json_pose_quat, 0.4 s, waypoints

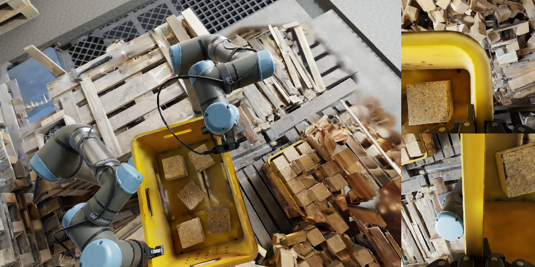R -126 -139 520, 17 -9 -98, 26 96 -4, 10. L -400 283 520, -25 3 -97, 26 96 -4, 10. Camera -332 -16 1306, 27 -6 -96, -48 -87 -8
{"right": {"position": [-0.126, -0.139, 0.520], "rotation": [0.090, 0.130, 0.987, -0.034], "gripper": 0.010}, "left": {"position": [-0.400, 0.283, 0.520], "rotation": [0.127, -0.134, -0.983, 0.002], "gripper": 0.010}}

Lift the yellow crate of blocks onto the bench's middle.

{"right": {"position": [-0.063, -0.113, 0.549], "rotation": [0.090, 0.102, 0.990, -0.031], "gripper": 0.000}, "left": {"position": [-0.357, 0.291, 0.548], "rotation": [0.124, -0.106, -0.987, 0.005], "gripper": 0.000}}
